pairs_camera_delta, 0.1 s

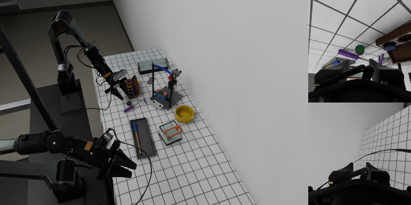R -72 200 628, 89 42 16, -45 81 37, 29. L -159 -36 1120, 60 79 13, 62 -56 55, 37. Camera 836, 0 -69 -72

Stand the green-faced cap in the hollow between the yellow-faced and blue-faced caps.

R: position x=+0 y=+0 z=+0 rotation rx=+0.0 ry=+0.1 rz=+0.0 grip=-1 | L: position x=+0 y=+1 z=+1 rotation rx=+0.1 ry=-0.3 rz=-0.1 grip=+1
